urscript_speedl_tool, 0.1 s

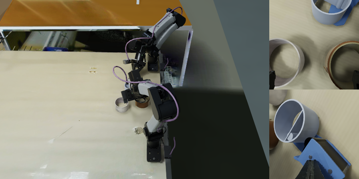R -1 1032 1140, -26 74 -62, -39 51 77, 0. L -15 1004 919, -20 84 51, 94 1 34, 89. Camera 1099, 0 72 70, 100 0 0

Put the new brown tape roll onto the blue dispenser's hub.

speedl(in_tool([0.000, 0.000, 0.000, 0.00, 0.00, 0.00]), a=5) # right
rq_move(255) # right
speedl(in_tool([-0.046, 0.110, 0.040, -0.15, 0.01, 0.28]), a=5) # left
rq_move(0) # left
